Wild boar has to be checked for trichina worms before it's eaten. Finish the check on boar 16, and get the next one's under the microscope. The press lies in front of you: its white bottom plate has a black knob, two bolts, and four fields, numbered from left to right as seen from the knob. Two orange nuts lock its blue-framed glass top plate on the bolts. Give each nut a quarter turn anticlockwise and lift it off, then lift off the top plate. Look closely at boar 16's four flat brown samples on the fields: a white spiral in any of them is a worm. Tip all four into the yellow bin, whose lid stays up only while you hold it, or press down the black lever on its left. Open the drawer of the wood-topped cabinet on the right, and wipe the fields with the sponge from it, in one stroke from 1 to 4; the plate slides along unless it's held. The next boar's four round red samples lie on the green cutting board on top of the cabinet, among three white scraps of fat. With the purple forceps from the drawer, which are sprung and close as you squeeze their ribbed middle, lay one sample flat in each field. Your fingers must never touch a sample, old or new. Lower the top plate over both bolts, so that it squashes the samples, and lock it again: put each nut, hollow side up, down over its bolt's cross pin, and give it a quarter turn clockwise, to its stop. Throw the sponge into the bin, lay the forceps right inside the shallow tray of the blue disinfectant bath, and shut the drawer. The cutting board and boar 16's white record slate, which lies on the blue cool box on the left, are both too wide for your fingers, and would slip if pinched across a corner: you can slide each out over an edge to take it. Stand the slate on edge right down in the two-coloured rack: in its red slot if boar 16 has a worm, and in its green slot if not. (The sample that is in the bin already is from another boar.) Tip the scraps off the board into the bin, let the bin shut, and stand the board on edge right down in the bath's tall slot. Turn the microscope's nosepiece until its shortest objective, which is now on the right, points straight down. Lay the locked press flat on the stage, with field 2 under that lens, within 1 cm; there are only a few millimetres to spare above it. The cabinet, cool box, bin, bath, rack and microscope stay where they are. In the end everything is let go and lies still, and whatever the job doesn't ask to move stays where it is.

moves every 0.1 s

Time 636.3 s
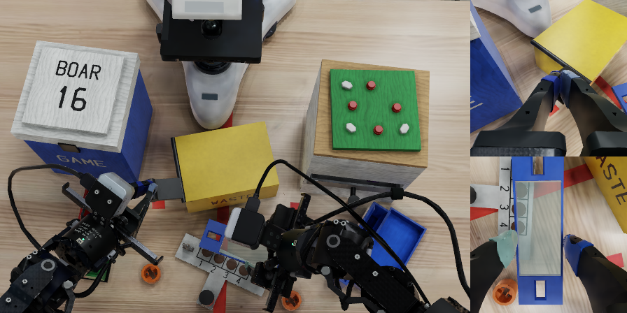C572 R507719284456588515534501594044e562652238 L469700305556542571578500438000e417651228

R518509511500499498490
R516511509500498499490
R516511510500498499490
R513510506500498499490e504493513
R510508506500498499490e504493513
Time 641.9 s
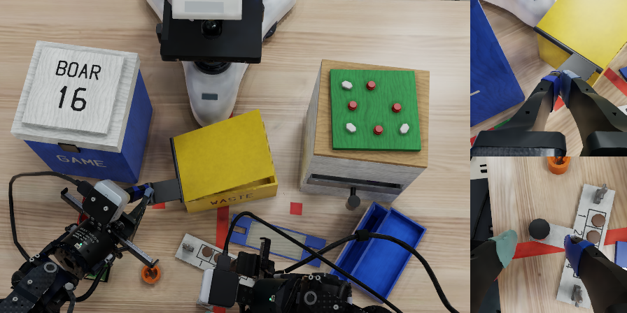C572 R489718267435575510516501599045e563651236 L467707306556540572579501438000e420654229

R495509499 L504524498
R496507499 L505517499
R497506500 L505513499
R498506500 L505511500
R498505501e494504496 L505509500
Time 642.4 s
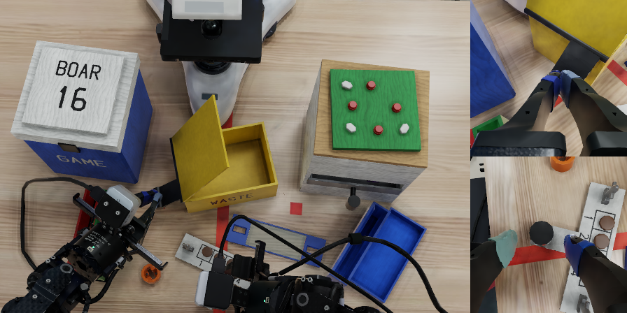C572 R488721267435575510516501599045e561653236 L470714306556541572579500438000e424657231

R497504501e495504496 L505508500
R498502500 L503506499
R498504499 L502504499
R497506500 L500503499
R496507500 L501502499
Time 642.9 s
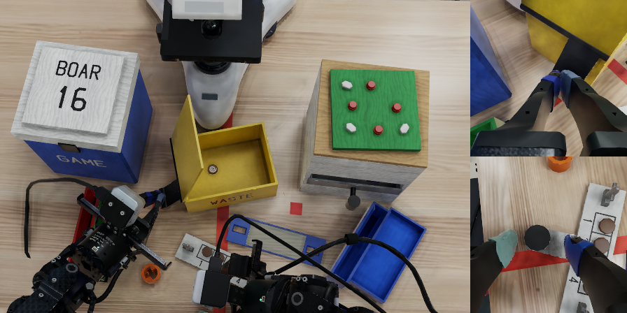C572 R487723267435575511517501599045e559654236 L470715306556541572579500438000e426658232

R498504500500500500460 L501502499
R499502499500500500460 L501501498
R500501499500500500469 L501501499
R500501499500500500478
R500500499500500500478
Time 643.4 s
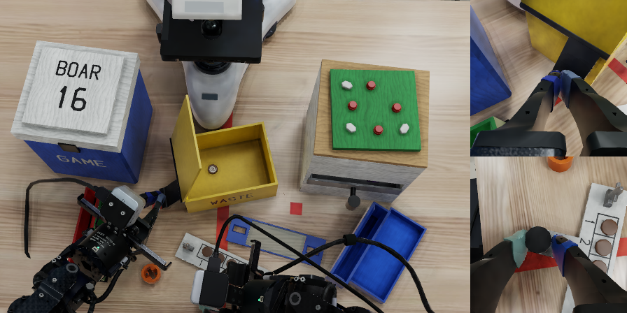C572 R486724267435575511517501599023e559655236 L470716306556542572579500438000e426658232

R499500499500499500478
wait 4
R500497500
R500494500
R501487500
R500480501
R507473507501502501490
R513469514501504501490
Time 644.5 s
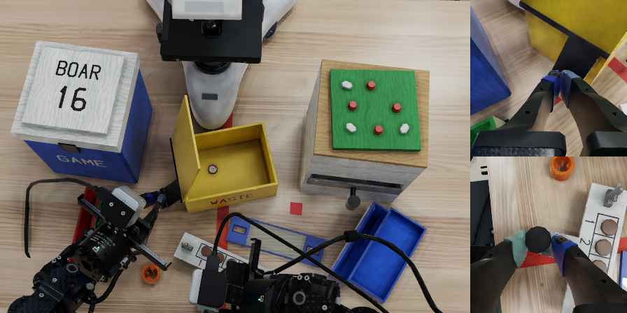C572 R488717267435576510517501598023e562652235 L470716306556542572579500438000e426658232

R518468517501504501490
R517466517501503501490
R515468521502504500490
R513469527502504501490
R506477533502504501490
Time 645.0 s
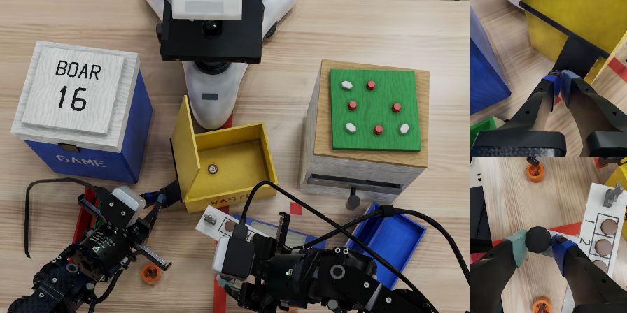C572 R495704275436576513524503597023e568647236 L470716306556542571579500438000e426658232

R502485539503504500490
R496494540502505500490
R490499539501504501490
R489502537501503501490
R491501534501503501490
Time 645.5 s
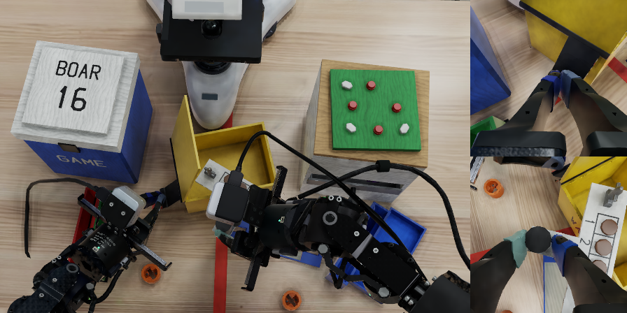C572 R493704292438576518529501596023e563650245 L470716306556542571579500438000e426658232

R494500526501503501490
R497494516494502500490
R498489509487501499490
R498485511486501499490
R499485512486501499490e493489526
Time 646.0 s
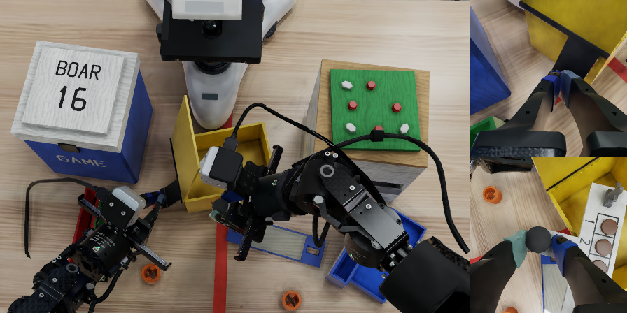C572 R492702296439579504532519593023e557650253 L470716306556542571579500438000e426658232

R499487511487500499490e494488526
R501489511488500498490
R499490508487500499490
R499490508487500499490
R499491509488500499490
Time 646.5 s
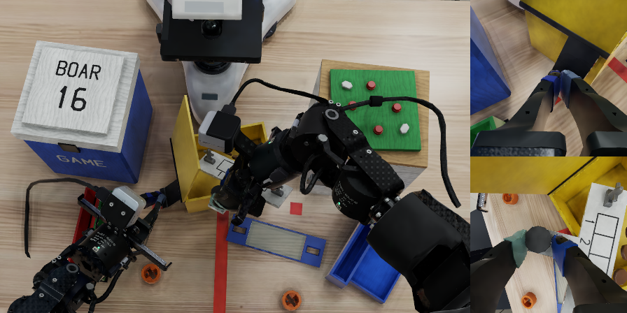C572 R492698299441579485533541585023e553646263 L470716306556542571579500438000e426658232

R499492509489500499490
R499494506494500500490
R499495504
R499497502
R499496502
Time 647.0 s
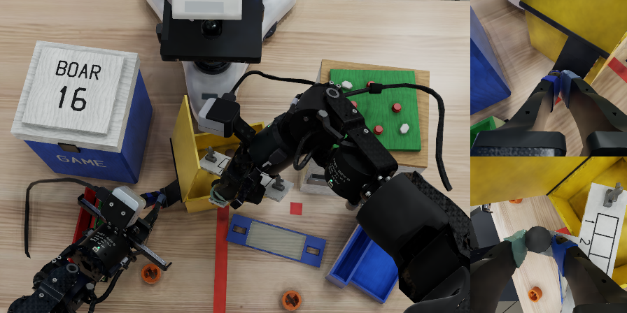C572 R492698301442579479534547582023e549644266 L470716306556542571579500438000e426658232

R498496502
R498496501
R499497501
R500498501
hold
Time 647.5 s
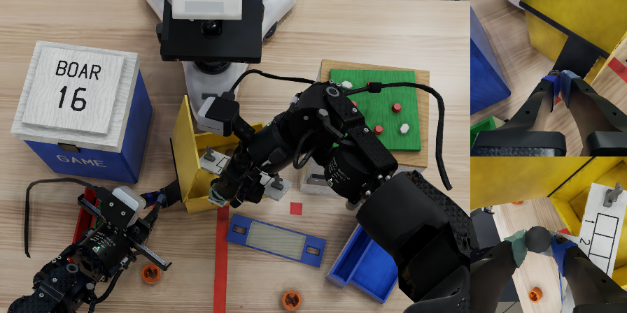C572 R491697301442578479533547582023e550644266 L470716306556542571579500438000e426658232

hold
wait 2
R505498486504498501490
R510496472508495502490
R514497463509494503490
R509498475505496502490
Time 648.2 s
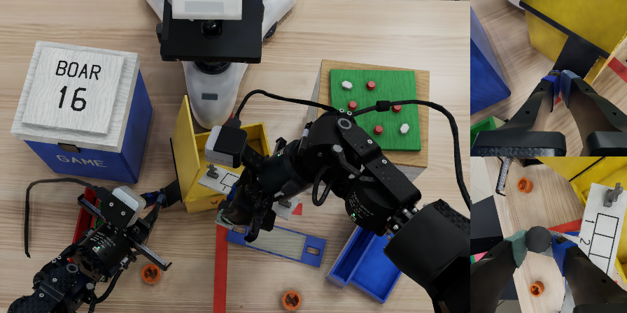C572 R495696291441579482526540588023e559645258 L470716306556542571579500438000e426658232

R506498475506496502490
R508499471510495503490
R509501463510494503490
R504513467509496502490
R495520471509497504490
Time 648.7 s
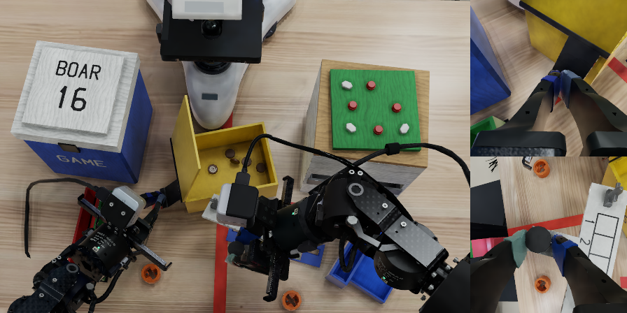C572 R497698278439579490517525595023e567645247 L470716306556542571579500438000e425657232

R493525472508497503490
R492528475507498502490e501504488 L496495499
R489531478506498502490e497505493 L492490498
R489534480506498502490 L490487497
R494524487503500500490 L492492498
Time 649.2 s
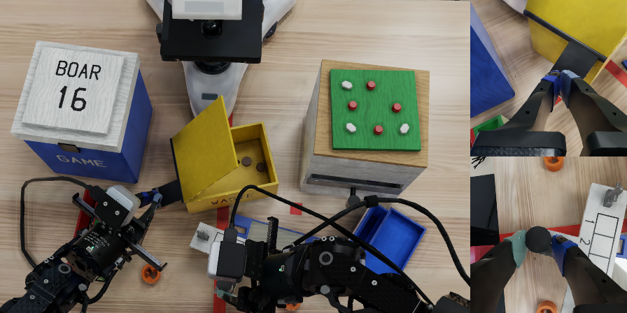C572 R493712269438578499513512598023e566648241 L469712305557541571578500437000e423656231

R492522487504498502490 L494491499
R491523492509497503490 L494489498
R492525491508497502490 L493488498
R496519489504498501490 L494493498
R497512495 L496493499
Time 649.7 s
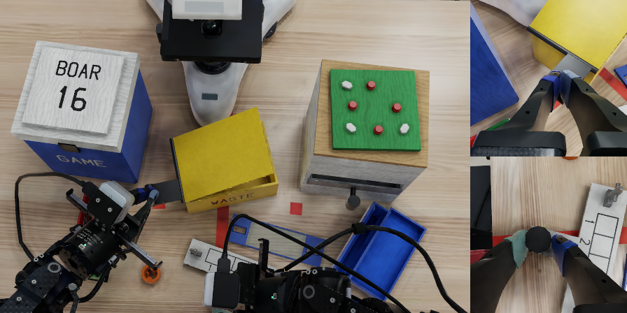C572 R491722266436577504509503600023e562651238 L469707305558540571577499437000e420654229

R498509498 L497491499
R497507499 L498490500
R498504498e495505494 L498493500
R498502499e496504493 L498495500
R499501499 L499495500
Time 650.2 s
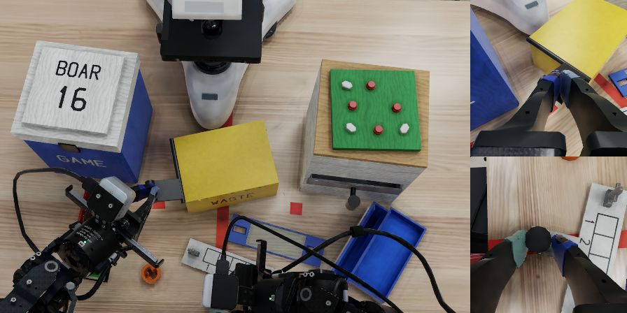C572 R490724266435576505509501600023e561653237 L470702305558541571577499437000e418652228

R499501498 L499495500
R499501498 L499494501
R499501498 L499494502
R499500498 L498495502
L497498501
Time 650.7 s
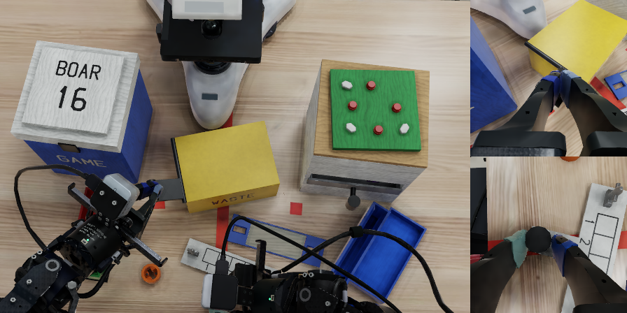C572 R490724266435576505509501600023e561653237 L471700305558542570577499437000e418652228

L496500501
L496500501
L496500501
L496500501
L497500501
hold
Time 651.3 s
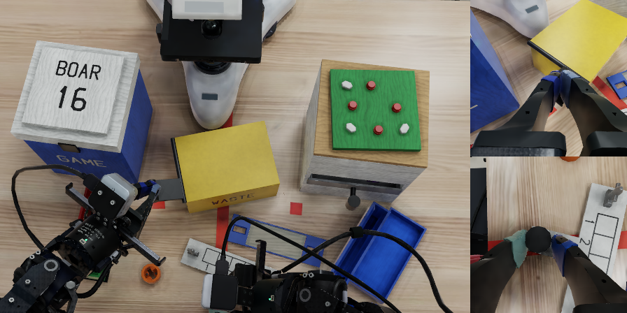C572 R490724266435576505509501600023e561653237 L470700305557542571578500437000e418652228

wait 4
R500501500499500500520 L507497487501507499540
R500501500500500500520 L515495473502515498540
R499500500500500500517 L513496477501512499532
R500492502 L514503476501509498513
R499485502 L516507472502509497500
